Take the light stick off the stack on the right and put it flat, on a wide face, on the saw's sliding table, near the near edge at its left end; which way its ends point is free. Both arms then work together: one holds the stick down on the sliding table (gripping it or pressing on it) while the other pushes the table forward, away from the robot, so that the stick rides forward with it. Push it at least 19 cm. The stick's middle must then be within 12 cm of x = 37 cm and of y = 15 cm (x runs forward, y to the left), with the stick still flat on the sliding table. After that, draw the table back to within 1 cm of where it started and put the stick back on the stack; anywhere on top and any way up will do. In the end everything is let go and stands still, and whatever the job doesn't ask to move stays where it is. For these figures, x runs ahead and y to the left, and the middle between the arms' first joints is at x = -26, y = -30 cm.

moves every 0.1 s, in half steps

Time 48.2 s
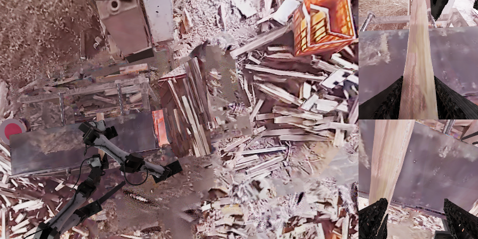C583 R387786256494600503590504544093 L374797227492560579600501509046

R528514504490542486500 L555542506492518499490
R526516505492540486500 L552534511494516500490
R528518504492538486500 L553532511494518500490
R528518504492532486500 L550532508494518500490
R528518504492530486500 L543534505492518499490
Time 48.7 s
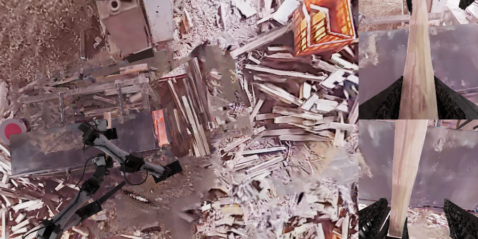C583 R387785256495600503597505524093 L380797228497561580600500504046

R528518504492530486500 L537536505491518501490
R528516504492530486500 L537536505493518502490
R528518504492530486500 L539538504492518504490
R528518504492524486500 L537538503492518504490
R528516504492530486500 L535536504493516502490
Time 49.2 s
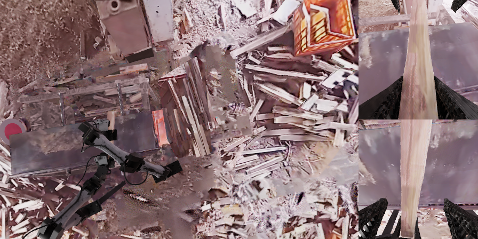C583 R387785256495600503599505509093 L384798229500561579600500500046

R528518504492536486500 L533534504493514502490
R528518504492530486500 L529534502493512502490
R528516504492520486500 L527534502493512502490
R528518504492512486500 L522536499493510502490
R528518504492508486500 L518538498492510504490
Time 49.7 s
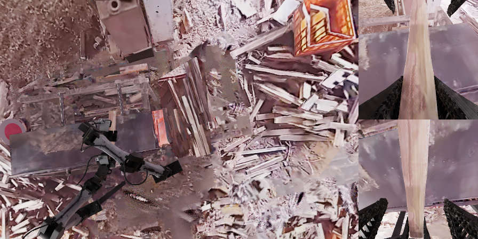C583 R387785256495600503600505497093 L385797230501560580600500499046

R528518504492506486500 L518538498492510504490
R528518504492504486500 L518538498492510504490
R526516505494504487500 L516534497493510502490
R518512503495502490500 L511518498496508500490
R508502501 L506504500
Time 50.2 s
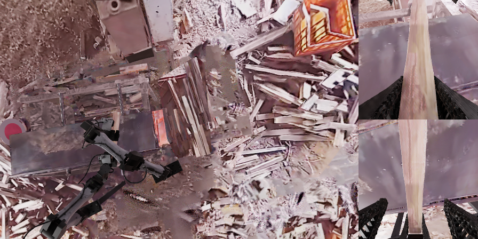C583 R390788256500600499600500494093 L387802230503564577600501495046

R503496499
R500494500
hold
hold
L496502499
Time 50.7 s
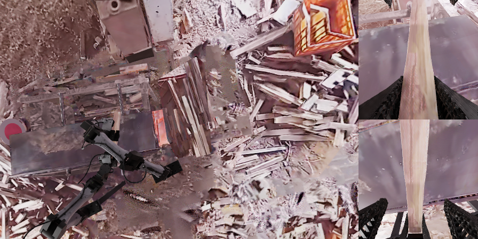C583 R390788256501600499600499494093 L388802230504563578600501494046

L496502499
L496502499
hold
L496502499
L496502499
L496502499
L498502499
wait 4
R497524501
R497542501
R495556502
R491538507505500504500
R483524511507500509500
R483520511507500509500
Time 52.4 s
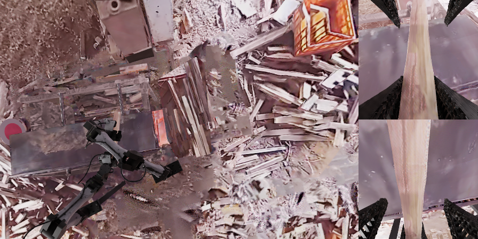C583 R391797256504600496600496494093 L388802230504563578600501494046

R488522508505500508500
R489518507505500508500
R489516507505500508500
R489512507505500508500
R489510507505500508500
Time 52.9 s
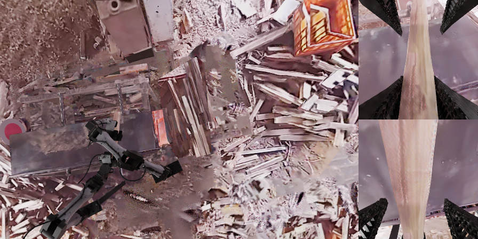C583 R391802256504600497600496494093 L388802230504563578600501494046

R490512505505500508500
R490508503506500507500
R490502503506500507500
R490494503506500507500
R490494503504500506500
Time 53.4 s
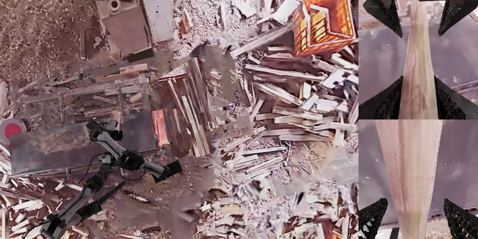C583 R390804257503600497600497494093 L388802230504563577600501494046

R493492502504500506500
R493492502504500506500
R494494500504500506500
R496492500
R496488500
